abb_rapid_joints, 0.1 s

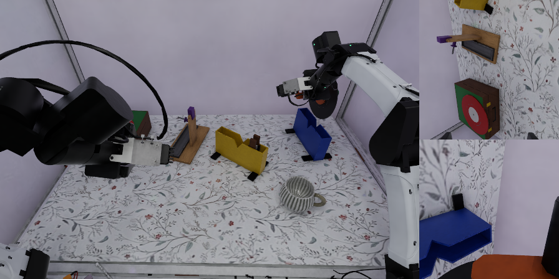R joints 10 127 137 -60 4 -89, 563 -311 230, 60 5 -80, 79 12 60, 19. L joints -71 72 87 -73 -36 39, 188 175 319, 68 -19 -71, -71 9 -70, 54. Camera -166 -6 654, 76 3 -65, 3 -100 -2
T_ROB_R: MoveAbsJ [10.2,127.4,136.5,-60.4,3.9,-88.8], vmax, fine, tool0;
T_ROB_R: g_MoveTo 19.4;
T_ROB_L: MoveAbsJ [-71.0,72.4,86.6,-73.1,-36.2,39.4], vmax, fine, tool0;
T_ROB_L: g_MoveTo 53.6;

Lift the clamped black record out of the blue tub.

T_ROB_R: MoveAbsJ [10.1,127.5,139.0,-62.9,3.9,-88.8], vmax, fine, tool0;
T_ROB_R: g_MoveTo 0.0;
T_ROB_L: g_MoveTo 54.5;
